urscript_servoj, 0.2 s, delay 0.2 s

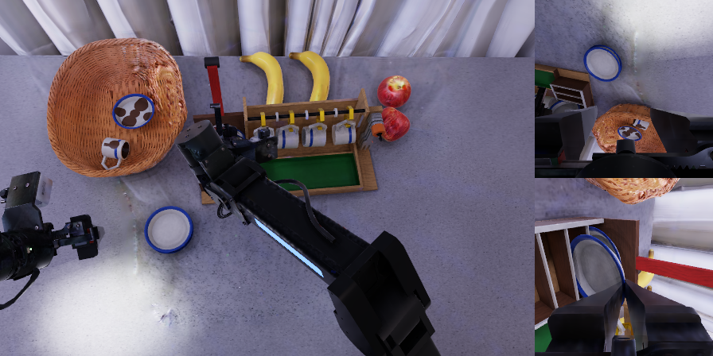R joints 37 141 111 -14 29 115, 547 67 133, 79 1 -61, 61 -1 79, 3. L joints 16 88 65 -47 21 8, 341 289 202, 40 -23 -89, -3 96 -27, 66. Camera 156 18 804, 40 -5 -92, -9 -100 1
servoj([0.6464, 2.4642, 1.9415, -0.2460, 0.5095, 2.0011]) # right
rq_move(245) # right
servoj([0.2717, 1.5383, 1.1377, -0.8226, 0.3588, 0.1380]) # left
rq_move(54) # left

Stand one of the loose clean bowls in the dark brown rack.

servoj([0.6481, 2.5060, 1.8993, -0.1549, 0.5083, 2.0088]) # right
rq_move(255) # right
